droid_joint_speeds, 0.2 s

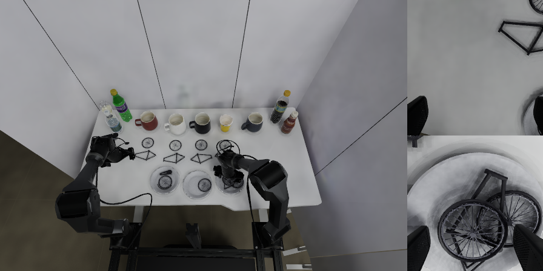R joints 33 111 -55 -8 45 60, 252 -153 28, -4 -11 -99, -35 -93 12, 78. L joints 7 85 -56 3 54 -15, 293 348 145, 15 5 -99, 31 -95 0, 99. Camera -122 -43 1077, 51 1 -86, 1 -100 -1

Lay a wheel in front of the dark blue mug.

[0.00, 0.00, 0.01, 0.00, -0.01, 0.00, 0.21, 0.00, 0.00, 0.00, 0.00, 0.00, 0.00, 0.00]
